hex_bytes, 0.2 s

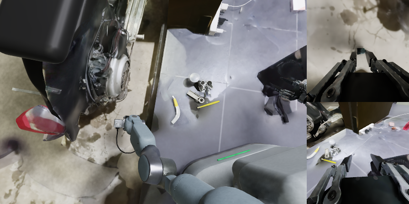R 598 893 262, -44 59 68, 83 -1 56, 59. L -197 1263 91, -30 95 11, 5 -10 99, 25. Camera 1284, 0 98 18, 100 0 0

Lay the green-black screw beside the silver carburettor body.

8008008008008008006827FD80773E7E77F4854FF0
